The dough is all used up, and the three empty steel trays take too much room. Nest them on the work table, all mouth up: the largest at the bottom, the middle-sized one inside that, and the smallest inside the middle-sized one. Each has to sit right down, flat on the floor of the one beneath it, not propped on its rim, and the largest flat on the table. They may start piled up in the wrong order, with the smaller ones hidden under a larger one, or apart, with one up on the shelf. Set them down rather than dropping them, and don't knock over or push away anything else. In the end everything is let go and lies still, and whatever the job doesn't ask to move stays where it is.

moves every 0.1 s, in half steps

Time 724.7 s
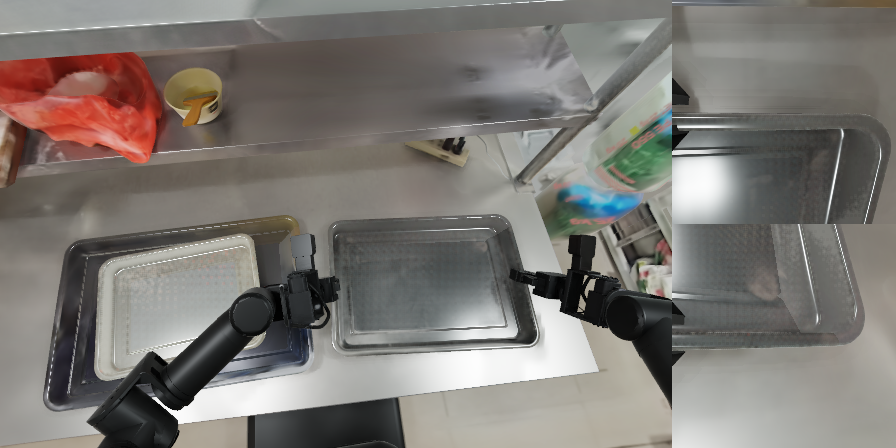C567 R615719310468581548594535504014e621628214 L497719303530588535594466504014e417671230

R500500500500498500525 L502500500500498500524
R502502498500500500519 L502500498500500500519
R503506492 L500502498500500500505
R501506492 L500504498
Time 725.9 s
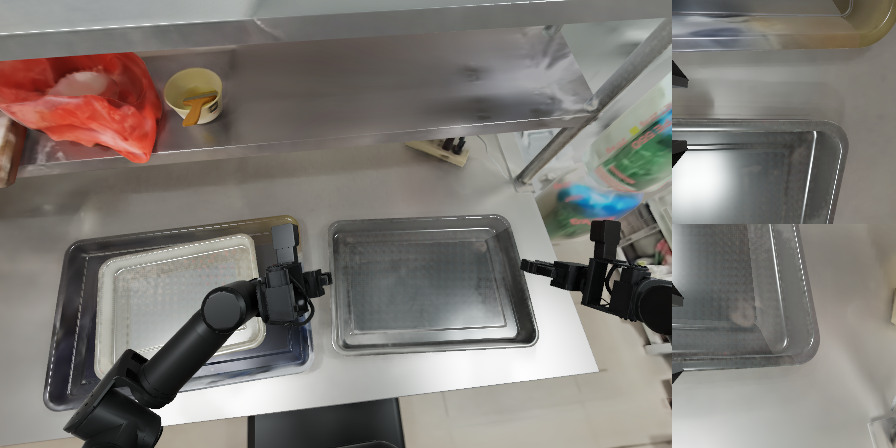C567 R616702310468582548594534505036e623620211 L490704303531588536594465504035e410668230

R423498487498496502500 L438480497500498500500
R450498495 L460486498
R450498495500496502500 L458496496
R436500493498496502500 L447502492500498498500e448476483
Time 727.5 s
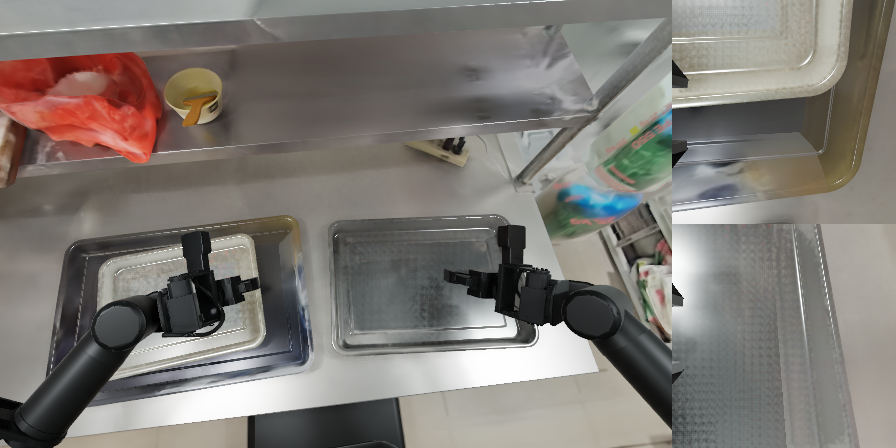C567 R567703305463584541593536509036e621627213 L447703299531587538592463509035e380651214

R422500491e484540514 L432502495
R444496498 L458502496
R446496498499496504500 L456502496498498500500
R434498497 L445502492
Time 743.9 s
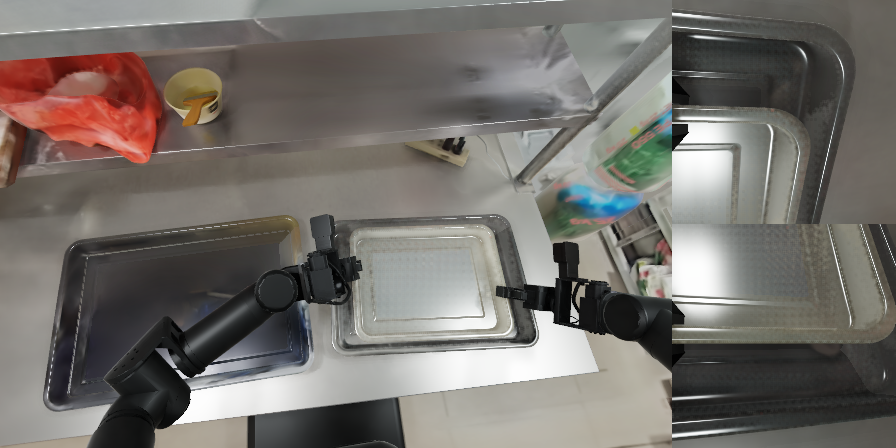C567 R603718298459585533590542504013e624610222 L512717314539585536590457504014e423664244

L499506496
L497506494
L499506494
L499506496
L499506496
L499504496
L498504498
L498504498
hold
R500500502500500500516 L498502498500500502515
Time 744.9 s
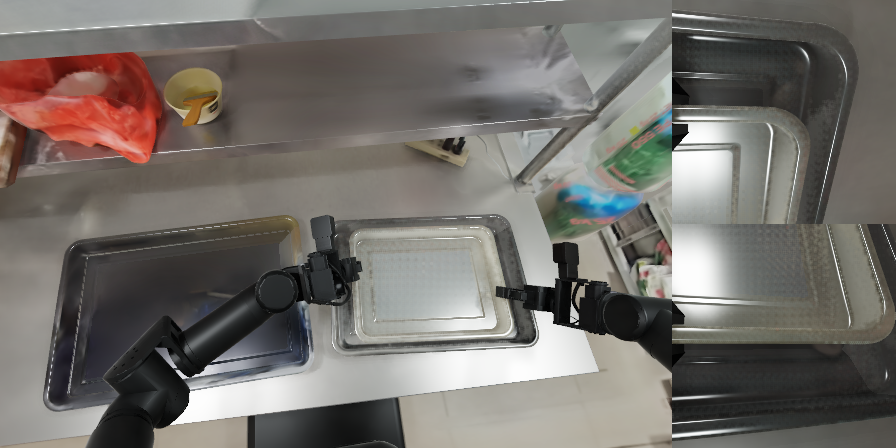C567 R603718298459585533591542504014e624610222 L512718314539585535590457504014e423663245

R500500502500500500516 L500502500500500502515
R500498502500500500513 L500500500500500500513
R496498501 L506496497
R496498501 L506496497
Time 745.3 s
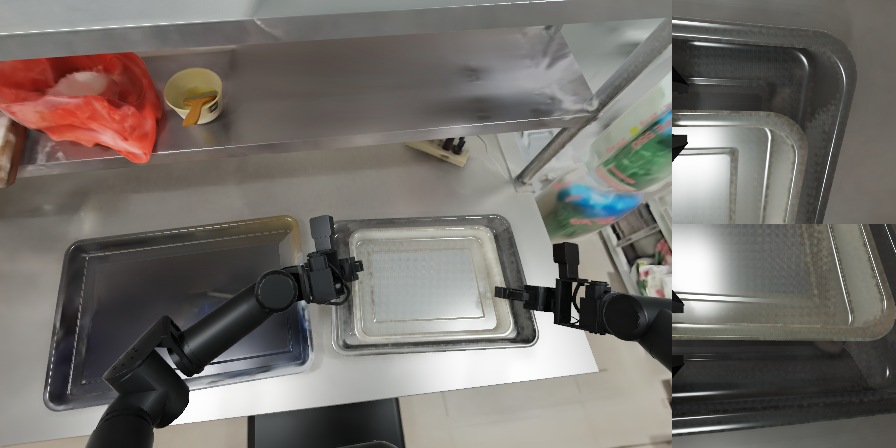C567 R604718298459585532591542504028e624610222 L511718314538585536591458504027e422663245

R496498501 L504498499
hold
hold
R510478499 L492480499
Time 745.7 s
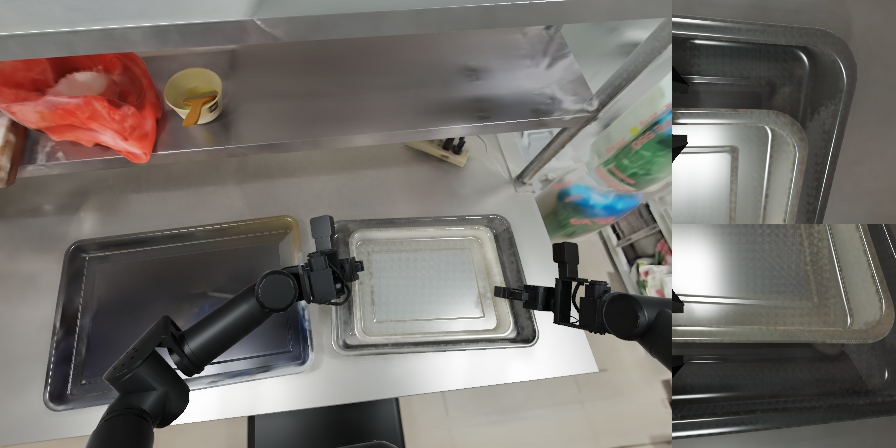C567 R603717298459585533590543504028e623608222 L511717314538585535591458504027e422663245

R520458501 L482458497
R538432501 L465432501
R545418498 L457412502
R552452517499500494506 L455444490501500504505
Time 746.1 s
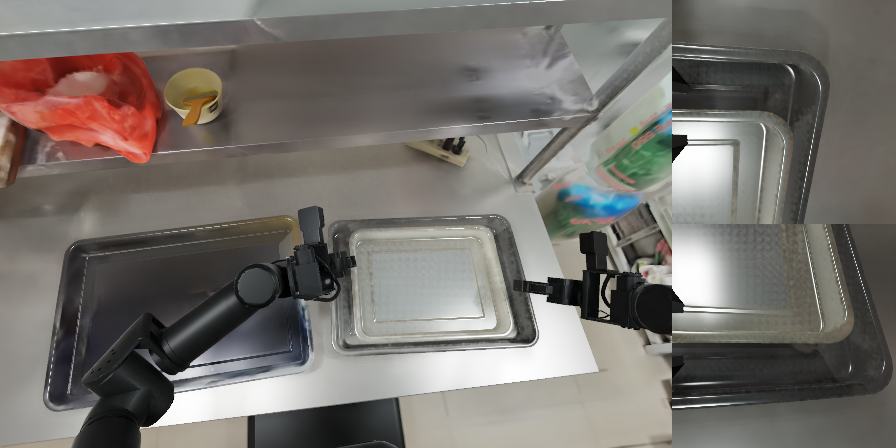C567 R611704299459585532591542504029e623597223 L504704313538586535591459504028e416661244

R544492530499500490506 L459484476503500506505
R532508531501502494500 L466506469499500506500
R526504528503502496500 L471506476499500506500
R521504521503502496500 L478502485
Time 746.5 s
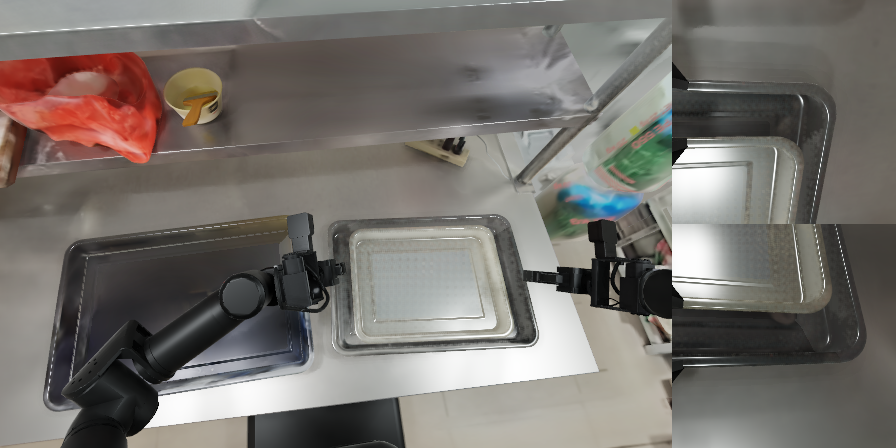C567 R617704304463587533593538504033e623604223 L498704308534587535593462503032e410661241

R516504518501500496513 L484504488499500504514
R514504516500500498513 L486506488499500504514
R509500519502502500508 L488506488500500502509
R510500516 L487508490
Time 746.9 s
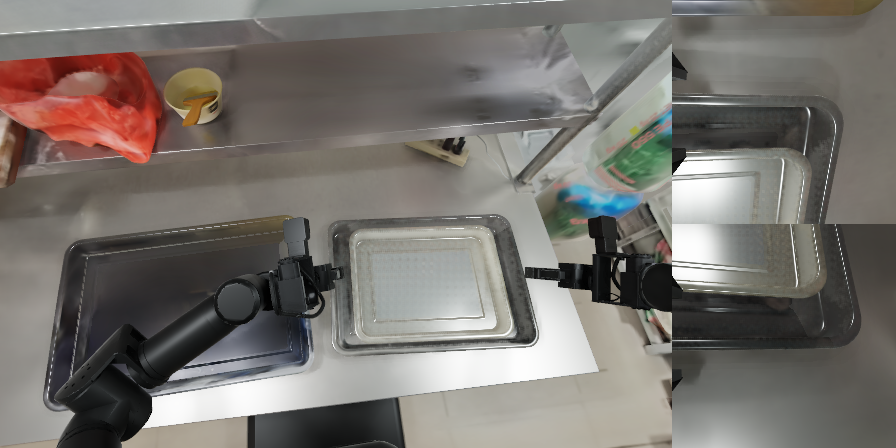C567 R620706307465588532593536504045e623613223 L495705306533588535593464503045e408661240

R508500515502502498500 L489508492499500504500
R508500513 L489506490
R511504510 L489506490
R507502507 L491506493
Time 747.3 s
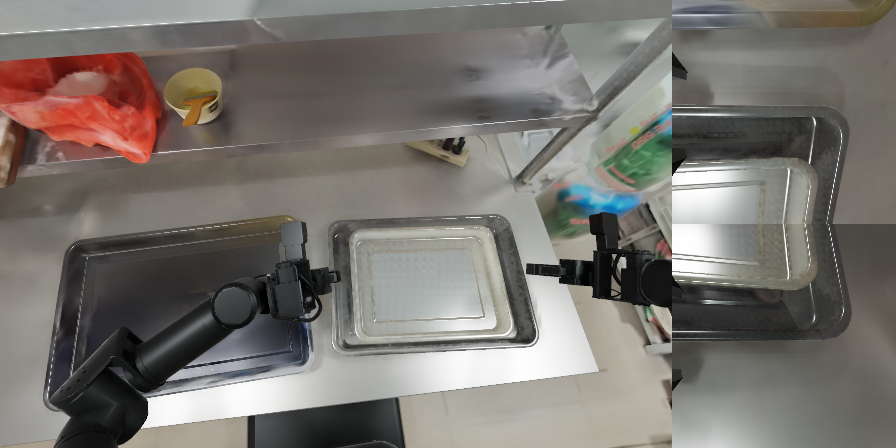C567 R621706309466588533594535504045e622617223 L494706304531588535594465503045e406661239

R501500504 L496504497
hold
hold
R502502498
R502502498
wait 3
R494520499 L506518499
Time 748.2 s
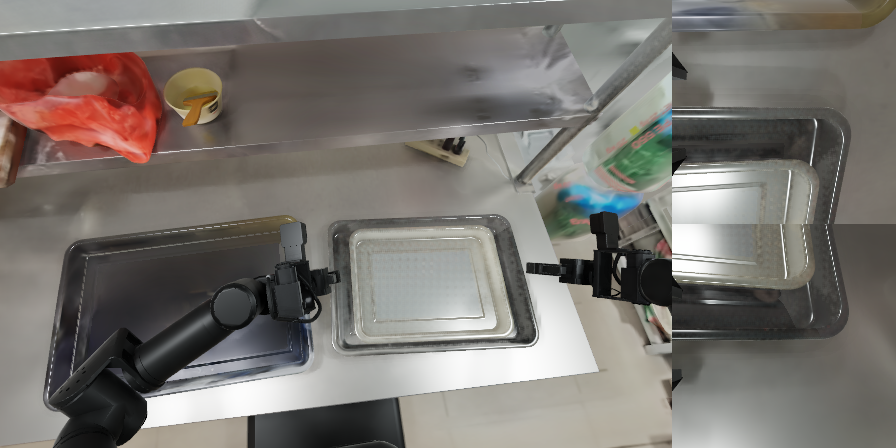C567 R621706309466588533594535503045e622618223 L494706304531588535594465503045e406662238

R486538500 L512538500
R486528500 L511528495
R490522501 L510524497
R494524503 L512526500
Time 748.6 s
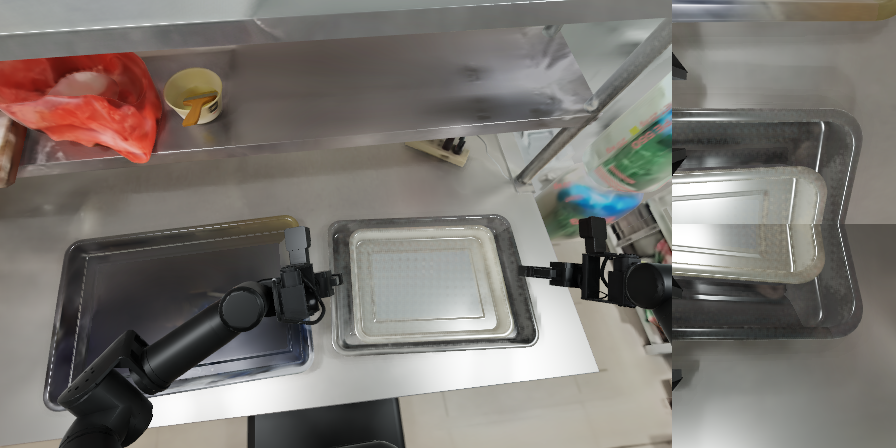C567 R619713309466588533594535503045e621622224 L495712304531588536594465503045e408663238

R488528498 L510528497
R492518501 L508520497
R496514501 L508516499
R496514501 L508514499
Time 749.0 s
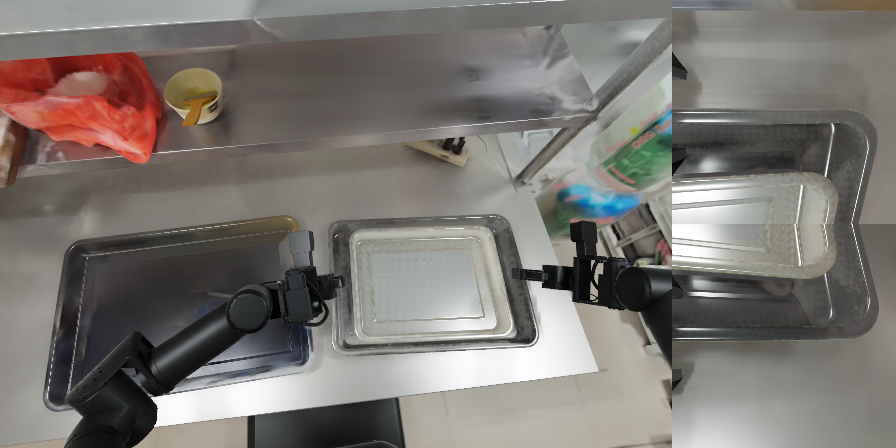C567 R618717309466588533594535503045e620625224 L497717304531588535594465504045e410664237

R496512501 L506512499
R496512501 L506512499
R496512501 L506512499
R496512501 L506512499
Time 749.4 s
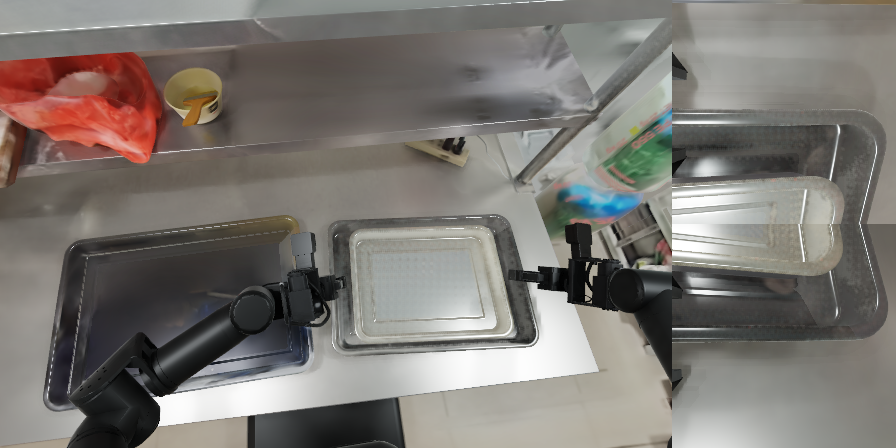C567 R617719309466588533594535503045e620627224 L498719304531588535594465504045e411665237

R498506502 L506508499
R498502502500500498460 L504502499500500502460
R500498502500500498460 L502500500500500500460
R498498502502498500468 L502498500500500500467
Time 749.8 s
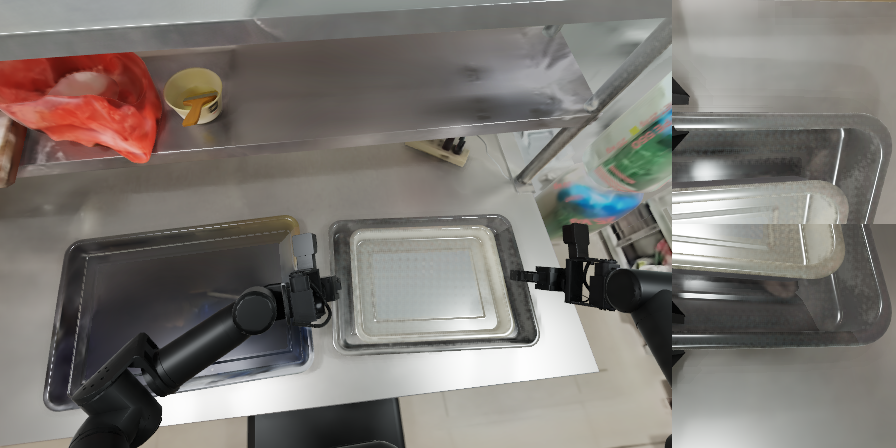C567 R616720309466588533594535504013e620627224 L498720304531588535594466504013e412665237

R504500501500500500487 L502498500500500500487
R504500501500500500489 L502498500500500500488
R504500501500500498489 L502498500500500500488
R504500501500500498489 L502498500500500500488
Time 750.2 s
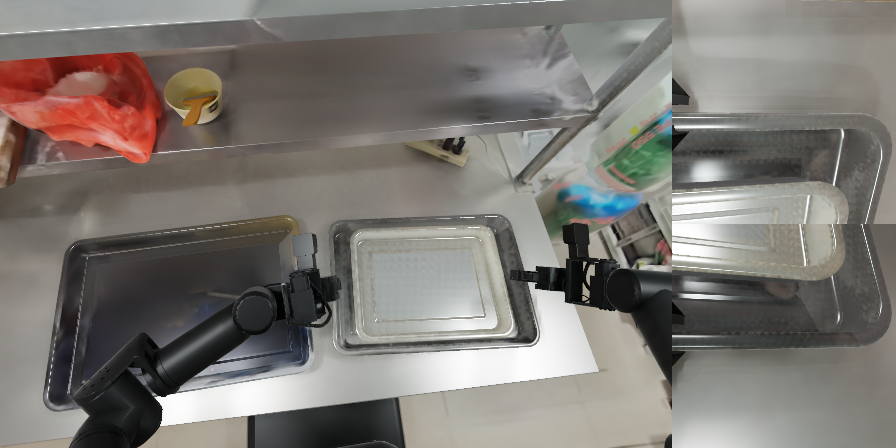C567 R616720309466588533594535504012e620627224 L498720304530589535594466504013e411665237

hold
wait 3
R484480498 L484478498
R466460497 L466458495
R437432501 L438434497
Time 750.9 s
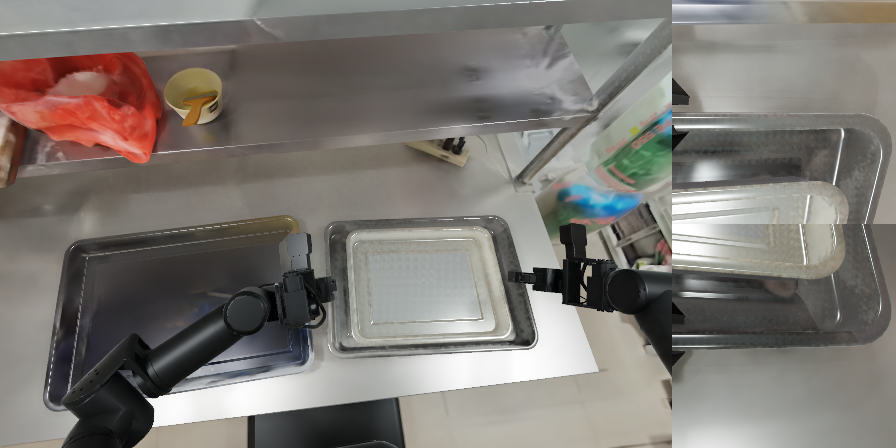C567 R611716307467589531594534502013e621623223 L493715302530589534594466504013e407663236

R421414505 L421418499504498499490
R420432507504494503490 L421436501
R427460502502494500490e504460503 L428460498
R427472500 L428474494502498500490
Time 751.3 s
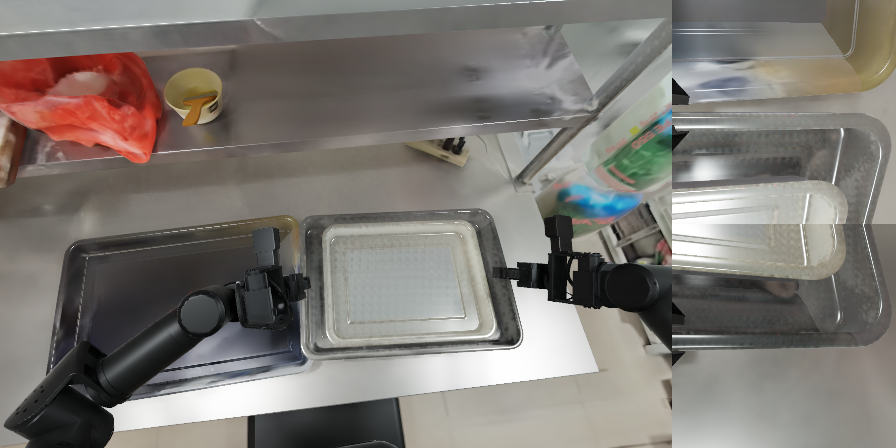C567 R598706307467589531594534504012e623612222 L480706301531589535594466505013e395658232

R451478503 L452480499
R449486505 L452488499
R435490503 L436494495
R418486507503498505490 L420496497502496502490e455476461
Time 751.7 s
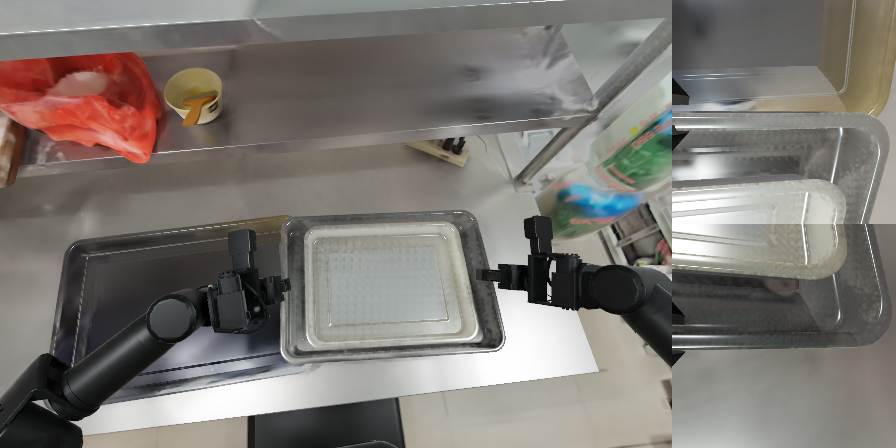C567 R585705305468590530594533504012e623614221 L467704299531588535594465505013e386653227

R442484510505498505490 L443496500e474486472
R442484510505498505490 L444496498
R428488506e490550501 L432496496
R416488506e486558502 L420496497
